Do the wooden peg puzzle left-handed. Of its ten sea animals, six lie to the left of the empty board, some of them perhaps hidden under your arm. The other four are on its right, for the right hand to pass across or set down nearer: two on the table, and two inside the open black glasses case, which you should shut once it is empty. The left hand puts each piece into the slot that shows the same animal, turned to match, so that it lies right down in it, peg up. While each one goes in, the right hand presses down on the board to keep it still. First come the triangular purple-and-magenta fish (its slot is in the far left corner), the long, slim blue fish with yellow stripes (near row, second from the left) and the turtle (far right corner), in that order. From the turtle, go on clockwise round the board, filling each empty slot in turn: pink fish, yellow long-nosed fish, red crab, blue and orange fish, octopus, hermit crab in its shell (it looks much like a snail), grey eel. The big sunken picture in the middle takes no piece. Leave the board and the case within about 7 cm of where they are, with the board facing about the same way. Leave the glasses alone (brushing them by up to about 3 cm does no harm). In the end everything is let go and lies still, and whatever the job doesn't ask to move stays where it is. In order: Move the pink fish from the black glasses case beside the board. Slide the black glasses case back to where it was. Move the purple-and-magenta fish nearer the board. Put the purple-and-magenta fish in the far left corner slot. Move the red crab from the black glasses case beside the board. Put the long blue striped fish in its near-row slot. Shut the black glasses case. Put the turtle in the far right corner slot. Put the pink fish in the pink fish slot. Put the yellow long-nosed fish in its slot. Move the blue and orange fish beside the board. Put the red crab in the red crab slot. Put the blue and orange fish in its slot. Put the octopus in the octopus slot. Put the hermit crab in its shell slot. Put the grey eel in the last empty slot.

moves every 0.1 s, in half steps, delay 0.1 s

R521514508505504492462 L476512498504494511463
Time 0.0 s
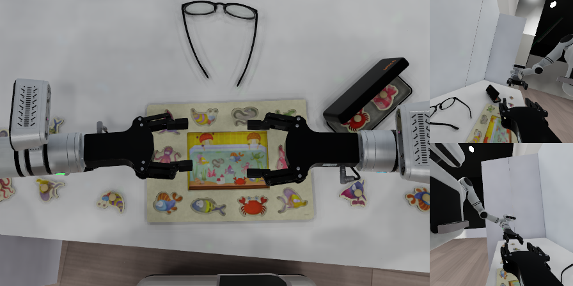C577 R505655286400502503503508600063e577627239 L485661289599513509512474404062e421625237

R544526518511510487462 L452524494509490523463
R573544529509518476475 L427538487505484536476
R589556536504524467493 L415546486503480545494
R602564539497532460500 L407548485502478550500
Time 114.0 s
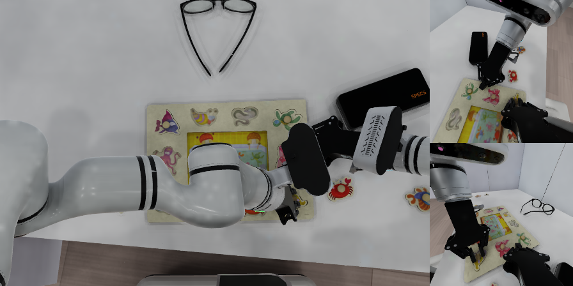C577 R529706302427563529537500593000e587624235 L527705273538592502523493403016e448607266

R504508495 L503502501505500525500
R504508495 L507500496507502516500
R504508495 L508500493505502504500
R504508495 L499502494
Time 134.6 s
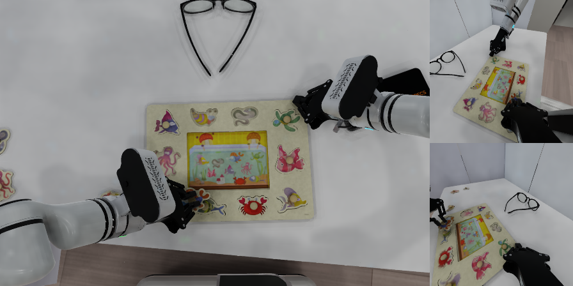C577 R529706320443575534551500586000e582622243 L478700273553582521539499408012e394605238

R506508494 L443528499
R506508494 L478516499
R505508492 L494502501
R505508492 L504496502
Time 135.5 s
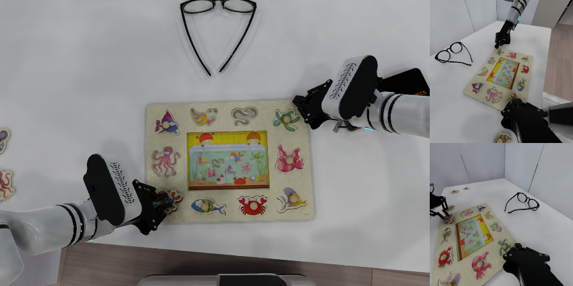C577 R529706320443575534551500586000e582622243 L471704273551583522540500408012e390601236

R506508494
R505508492
R505510492 L500504496491500496490
R506510494 L500506493481500495490
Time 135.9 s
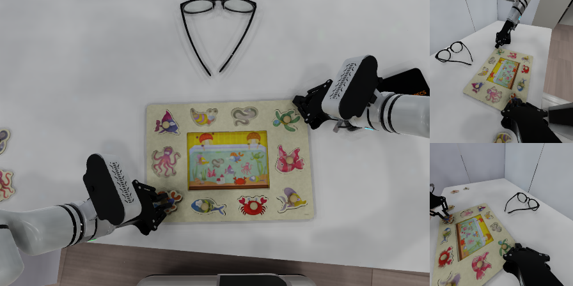C577 R529706320443575534551500586000e582622243 L472704271553583519540495409012e392600239

R506510494 L496504509486500499490
R505510492 L500500516492500498490
R505510492 L499502510
R505510492 L497500514e496508489
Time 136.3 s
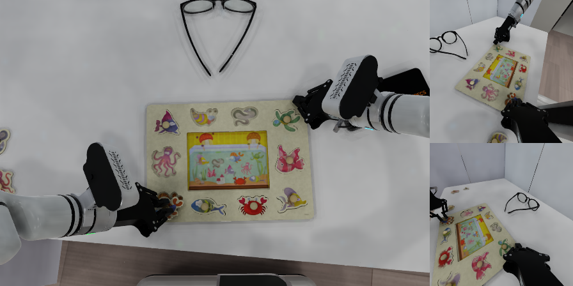C577 R529706320443575534551500586000e582622243 L471705271554583512540487410012e395594250

R505510492 L498500508e488518472
R505510492 L497504502496494500490
R505510492 L499502505501500502514
R505510492 L500500504503500501505
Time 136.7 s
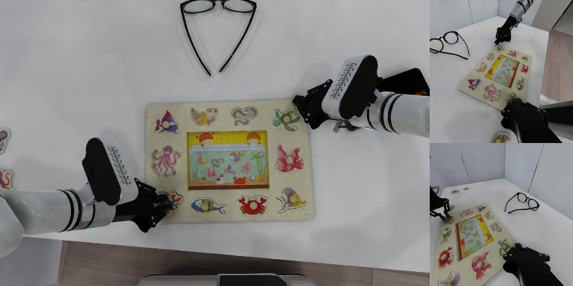C577 R529706320443575534551500586000e582622243 L471705273553584512540488409014e394595249

R505510492 Le493516476
R505510492 Le494512482
R505510492
R505510492
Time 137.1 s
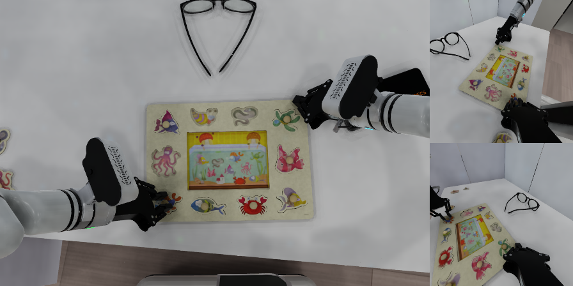C577 R529706320443575534551500586000e582622243 L471706273553584513540488409017e393597246

R505510492
R505510492
R505510492
R505510492
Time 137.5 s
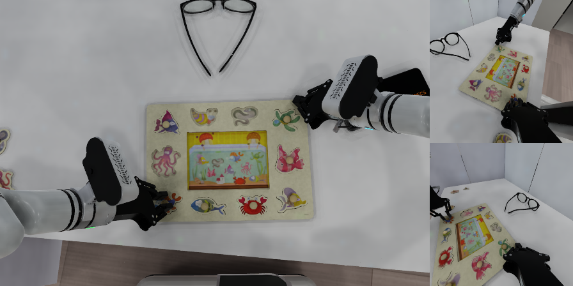C577 R529706320443575534551500586000e582622243 L471705273553584513540489409017e393597246

R505510492
R505510492
R505510492
R505510492 L491480501503492505509
R505510492 L479460501508484509509
R505510492 L431476502510478517506
